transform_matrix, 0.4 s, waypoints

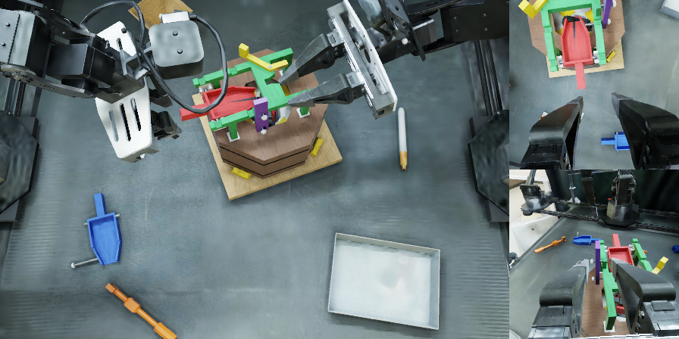R 34 -52 224, -33 92 -21, 94 34 0, 25. L 4 106 209, 15 -41 -90, -96 -28 -4, 34. Camera -247 -8 722, 33 1 -94, 0 -100 0
right matrix: -0.073 0.941 -0.329 0.034 0.197 0.337 0.921 -0.052 0.978 0.002 -0.210 0.224; gripper: 0.025
left matrix: 0.233 -0.960 0.154 0.004 -0.870 -0.277 -0.409 0.106 0.435 -0.039 -0.900 0.209; gripper: 0.034

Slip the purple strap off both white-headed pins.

right matrix: -0.069 0.939 -0.336 0.032 0.210 0.343 0.915 -0.051 0.975 -0.007 -0.221 0.218; gripper: 0.026
left matrix: 0.315 -0.936 0.160 0.029 -0.833 -0.353 -0.427 0.104 0.456 0.001 -0.890 0.191
